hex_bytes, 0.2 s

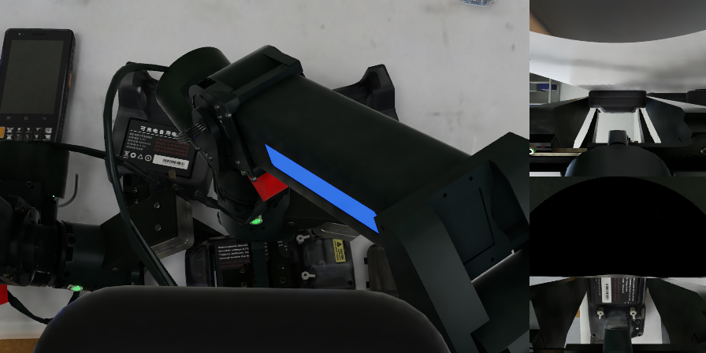R -13 814 389, 0 100 0, -11 0 99, 60. L -51 834 385, 89 45 9, -10 -1 99, 68. Camera 849, 0 87 50, 100 0 0

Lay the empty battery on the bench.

8017F6801800800800482800800800800800800ADE
